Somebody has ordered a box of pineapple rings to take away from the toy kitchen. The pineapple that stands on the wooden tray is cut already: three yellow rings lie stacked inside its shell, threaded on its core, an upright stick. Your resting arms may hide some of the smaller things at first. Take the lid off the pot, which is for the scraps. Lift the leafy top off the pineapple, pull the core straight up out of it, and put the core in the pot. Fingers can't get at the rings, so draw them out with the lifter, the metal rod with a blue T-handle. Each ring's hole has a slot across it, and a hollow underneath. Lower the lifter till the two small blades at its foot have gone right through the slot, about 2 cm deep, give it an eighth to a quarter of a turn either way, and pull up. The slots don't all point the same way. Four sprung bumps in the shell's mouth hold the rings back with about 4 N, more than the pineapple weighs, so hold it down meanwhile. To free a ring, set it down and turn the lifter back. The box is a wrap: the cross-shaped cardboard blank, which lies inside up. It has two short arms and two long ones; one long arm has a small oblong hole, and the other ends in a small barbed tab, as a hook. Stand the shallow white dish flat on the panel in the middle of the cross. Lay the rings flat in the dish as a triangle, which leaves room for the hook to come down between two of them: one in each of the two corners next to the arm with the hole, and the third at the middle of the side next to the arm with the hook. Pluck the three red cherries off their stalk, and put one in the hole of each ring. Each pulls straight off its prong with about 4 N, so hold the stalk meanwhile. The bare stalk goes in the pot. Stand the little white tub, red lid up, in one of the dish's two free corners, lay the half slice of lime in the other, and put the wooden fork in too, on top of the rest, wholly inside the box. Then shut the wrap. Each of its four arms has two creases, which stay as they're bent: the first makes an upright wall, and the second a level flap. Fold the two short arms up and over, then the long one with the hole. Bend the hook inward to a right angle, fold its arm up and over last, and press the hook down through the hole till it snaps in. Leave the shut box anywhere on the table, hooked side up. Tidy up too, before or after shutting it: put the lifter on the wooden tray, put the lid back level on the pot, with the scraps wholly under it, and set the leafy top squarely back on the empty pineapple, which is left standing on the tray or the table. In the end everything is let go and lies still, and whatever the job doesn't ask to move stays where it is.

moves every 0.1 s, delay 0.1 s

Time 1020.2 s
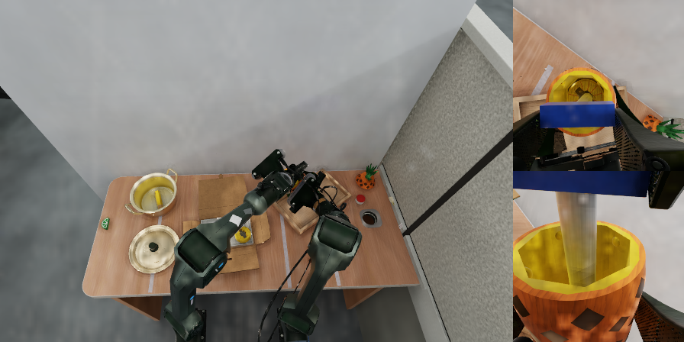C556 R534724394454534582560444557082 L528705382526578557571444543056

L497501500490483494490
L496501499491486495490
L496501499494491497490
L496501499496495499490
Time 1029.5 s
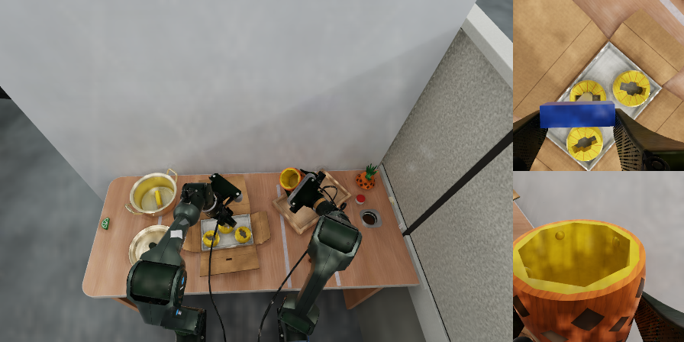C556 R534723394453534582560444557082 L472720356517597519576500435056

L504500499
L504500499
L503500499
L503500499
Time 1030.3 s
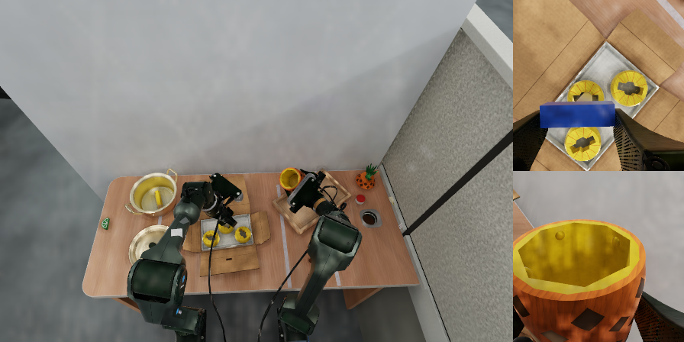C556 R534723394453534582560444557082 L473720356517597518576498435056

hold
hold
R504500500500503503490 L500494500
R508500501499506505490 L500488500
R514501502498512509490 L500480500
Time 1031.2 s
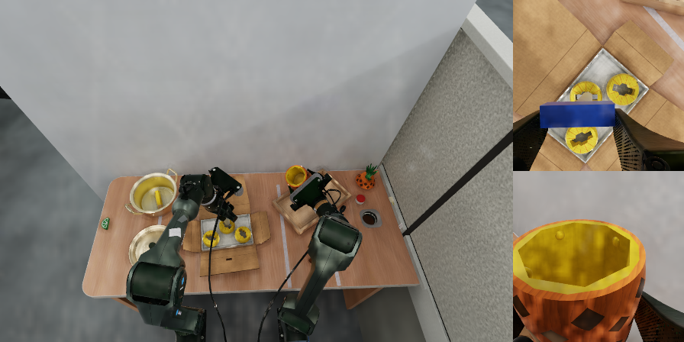C556 R540723395466530589576454545082 L473711357519597517576497435056

R525507501496521514490 L497489498
R524507501496521514490 L497496498
R523507501496521514490 L497497499
R522506501496520514490 L497497500
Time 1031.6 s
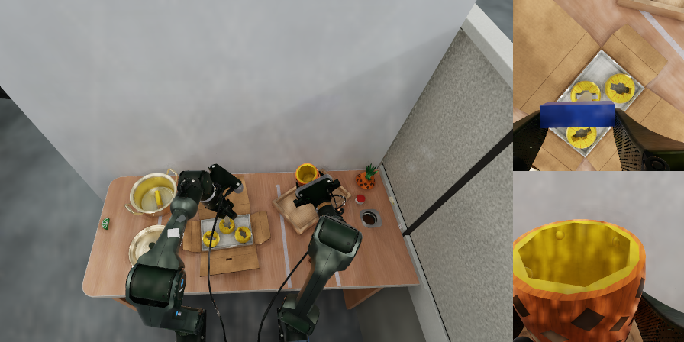C556 R549725396484530594591467526082 L473709356519597516576496435056

R521506501496520514490 L497497500
R521505501497520514490 L498497500
R521504500497520514490 L499498500
R522505500497520514490
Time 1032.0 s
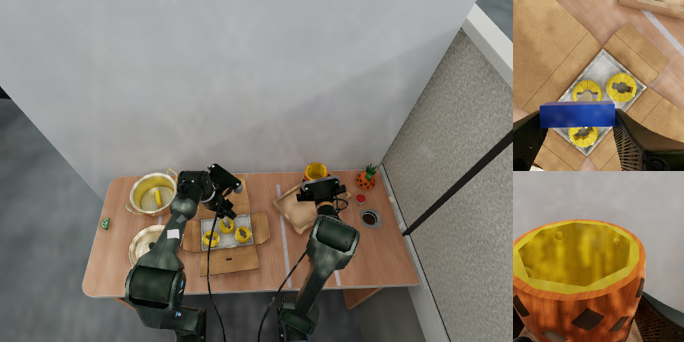C556 R557727397500533595598482506082 L473708356518597517576498435056

R522506500497520514490
R521510502498519513490
R519514503499517511490
R513513503499511508490
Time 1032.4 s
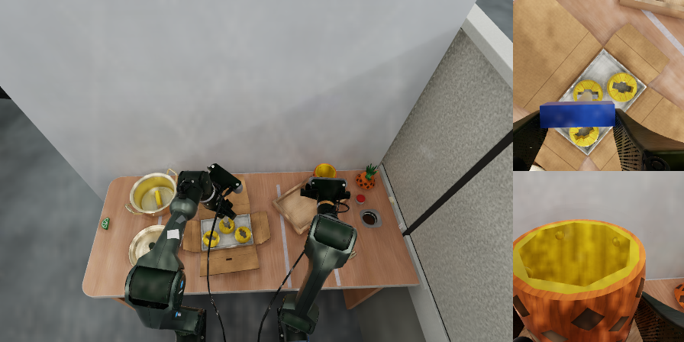C556 R564730398516537592599496485082 L473708356518597518576498435056

R506516501499506504490
R501516501499502502490
R499514501
R499511502
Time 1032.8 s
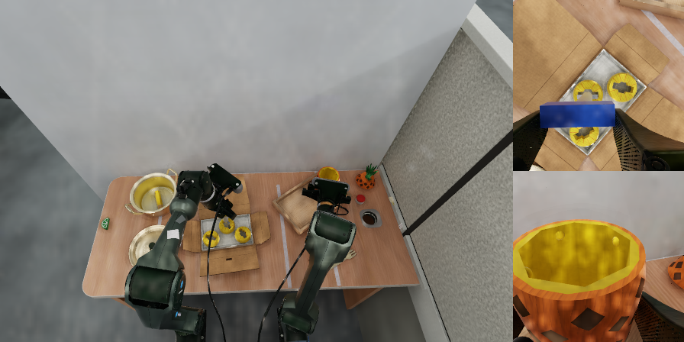C556 R566736397519540590598500479082 L473708356518597518576498435056

R499507502
R499506502
R499505502
R499506502
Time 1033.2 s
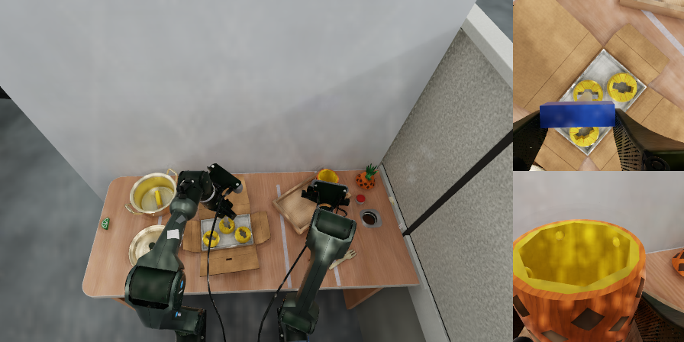C556 R566739397519540590598501479082 L473708356518597518576498435056

R500505501
R499504501
R499504501
R499503500
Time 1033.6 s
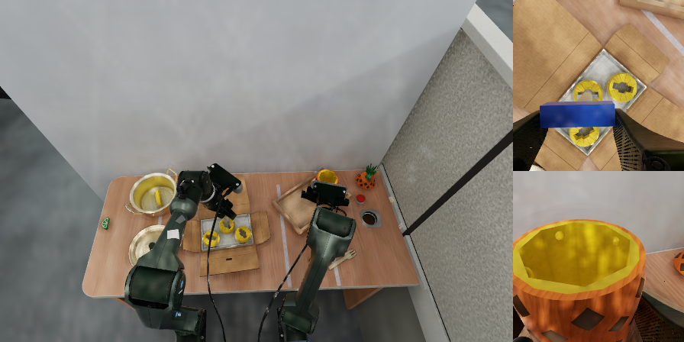C556 R566739398519538590598500480082 L473708356518597518576498435056

R499503500
R499503500
R499504500
R499503500
R499503499
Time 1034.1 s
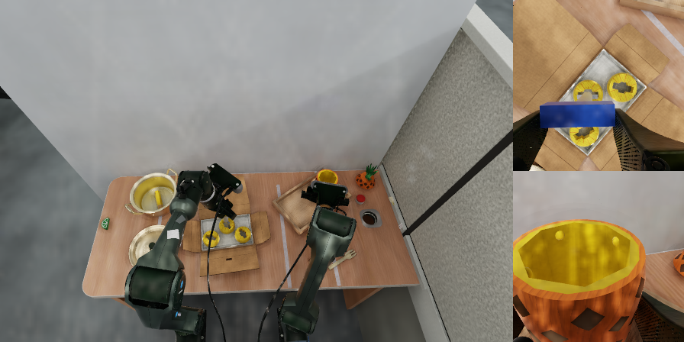C556 R566739398519538591598500480082 L473708356518597518576498435056

R499503499
R499503499
R499503499
R499502499
R499502499
R499502499
R499502499
R499502499
R499502499
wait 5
R500501500500500500519
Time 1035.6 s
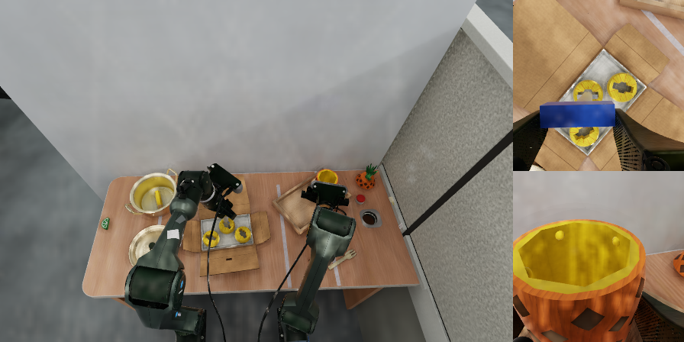C556 R566739398519538591598500479082 L473708356518597518576498435056

R500501500500500500519
R500501500500500500514
R501498500
R502497500
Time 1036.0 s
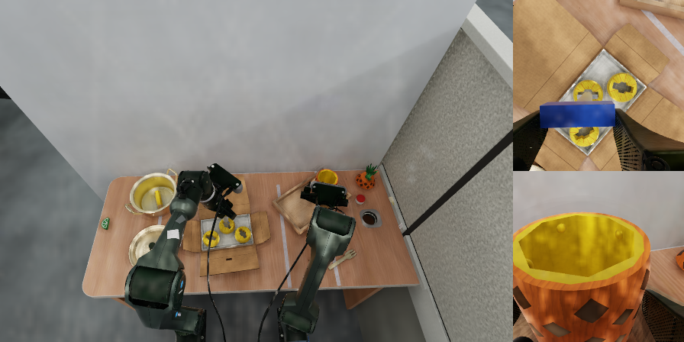C556 R565741398519539590598500480099 L473708356518597518576498435056

R502497500
R501497500
R498493490
R495489479
R493483469
R493478465
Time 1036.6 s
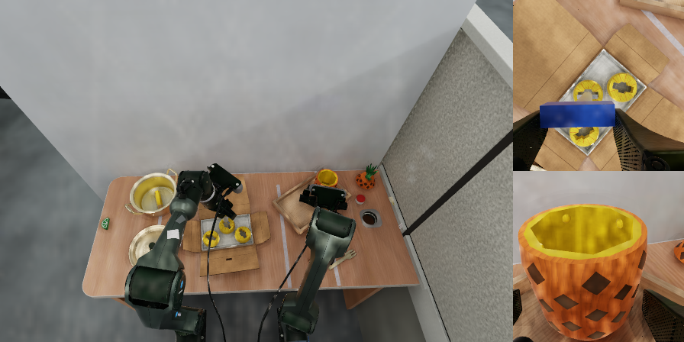C556 R564740392519541589598501479099 L473708356518597518576498435056

R495480472
R501475470502502499500
R506470465501503499500
R520465464500507499500
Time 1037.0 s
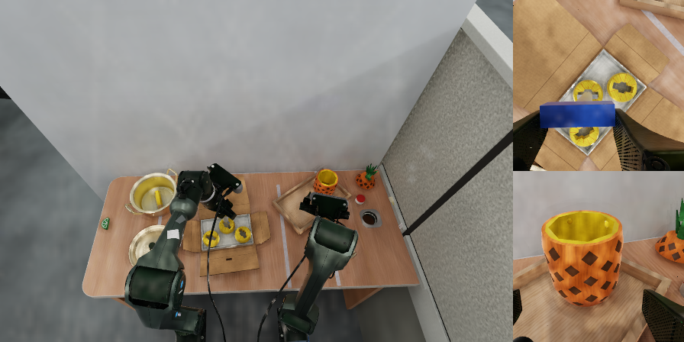C556 R564734382521540589597500477099 L473708356518597518576498435056

R531466467498510500500
R538477485498509500476
R540489501498508500476
R539494513499506499487
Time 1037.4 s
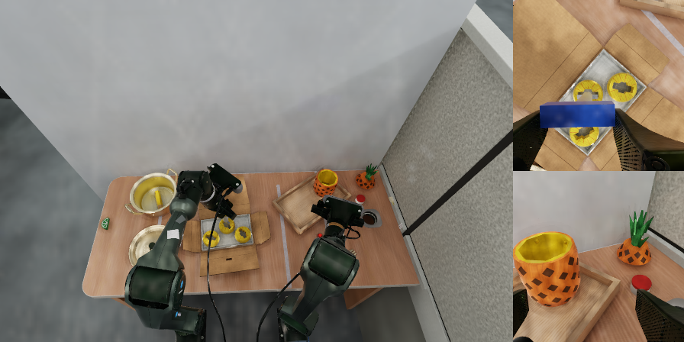C556 R575724374531541586594501466076 L473708356518597518576498435056

R538498520499505499500
R537503523498504500500
R535505524498504500500
R533506524499503500500
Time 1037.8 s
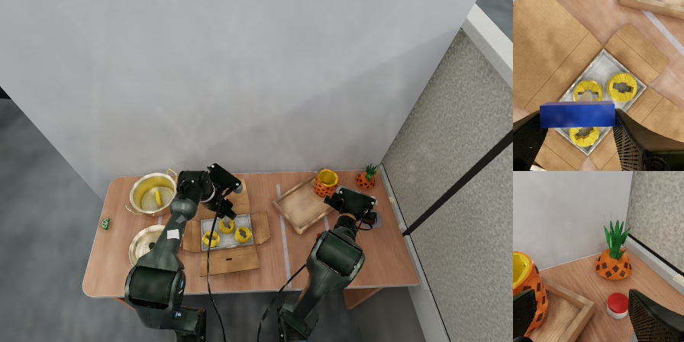C556 R587725381536541584592500460075 L473708356518597518576498435056

R530506523499503500500
R527505520499503499500
R523503516
R517501511
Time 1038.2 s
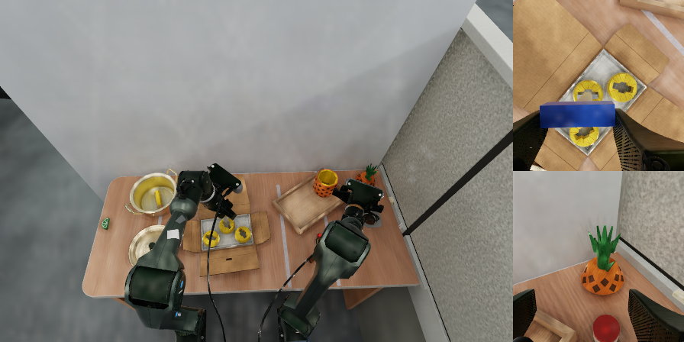C556 R595727388538542582591500458075 L473708356518597518576498435056

R515501509500502500500
R514501508
R513501508
R512500507500502500500
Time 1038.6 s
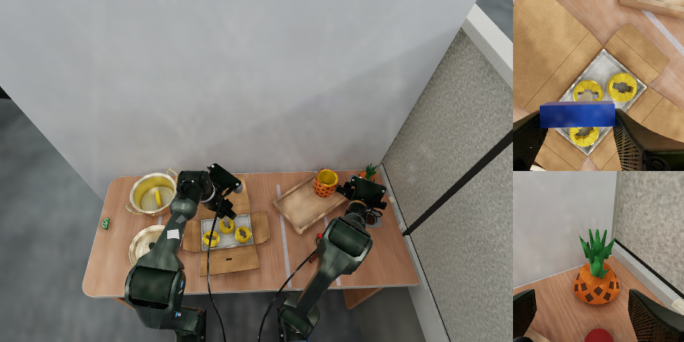C556 R598728391539542582590500457075 L473708356518597518576498435056

R511500506
R510500506
R510500507
R509499505
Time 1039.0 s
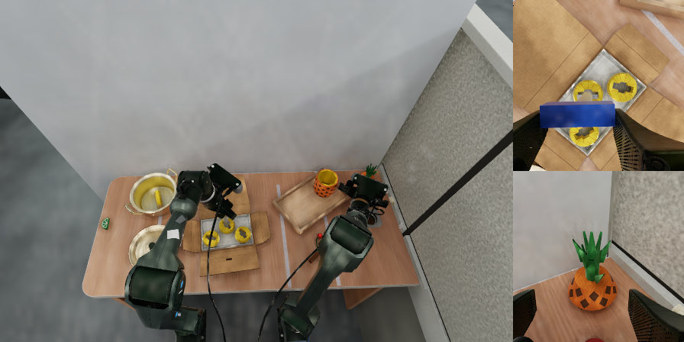C556 R601729393540543581590500456075 L473708356518597518576498435056

R507498503
R505498501
R505498501
R504498501
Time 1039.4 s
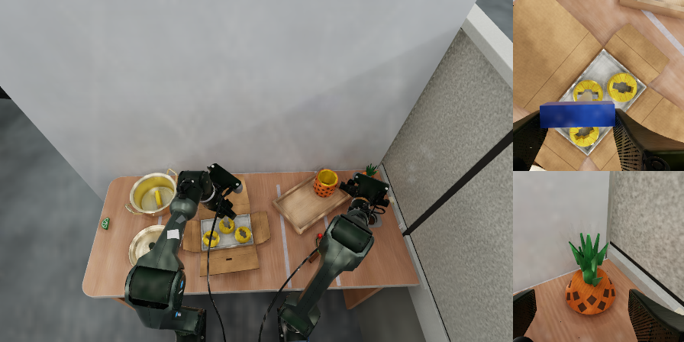C556 R601729393540543581590500455075 L473708356518597518576498435056

R504498501
R503499501
hold
hold
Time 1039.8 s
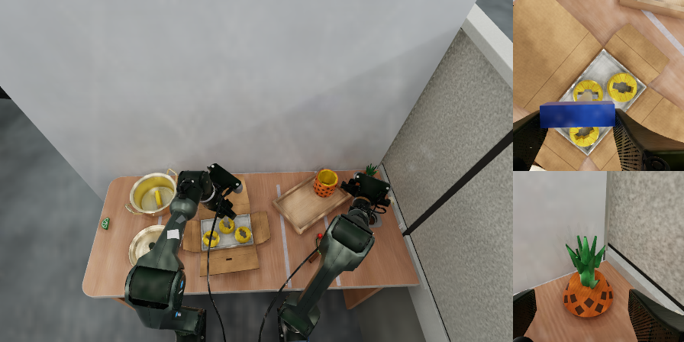C556 R602728394541542581589500455075 L473708356518597518576498435056

hold
hold
R505505509500501499500
R510510518
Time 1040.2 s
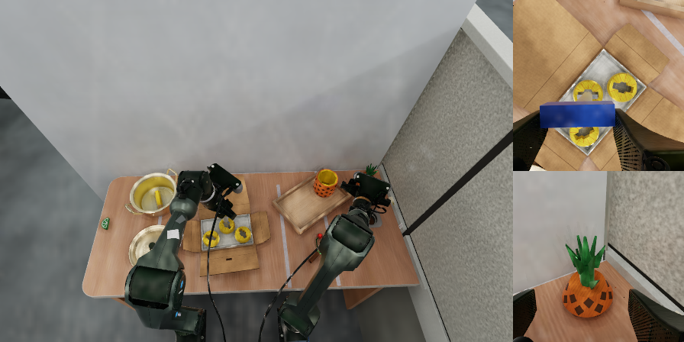C556 R603729394541542581589499455075 L473708356518597518576498435056

R513513524
R512514524
R508511521
R507508518
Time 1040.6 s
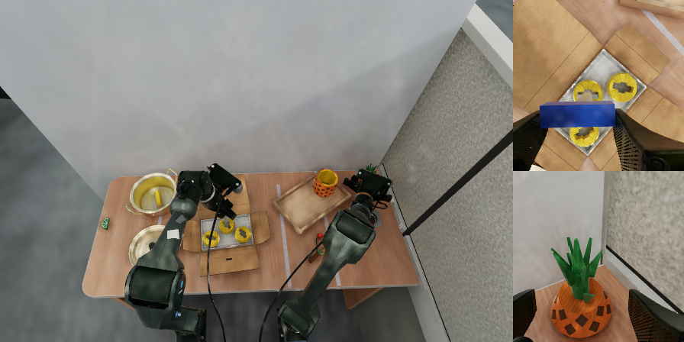C556 R608734402542542580589499455075 L473708356518597518576498435056

R505506516
R505505513
R503504511
R502503509
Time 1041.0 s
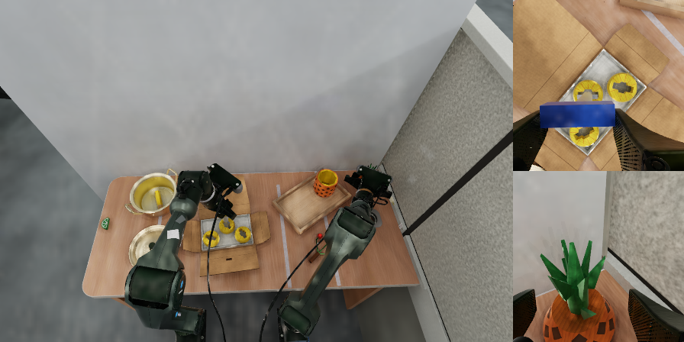C556 R610736406542543580589498455075 L473708356518597518576498435056

R501502508
R501502508
R501502509
R501502508
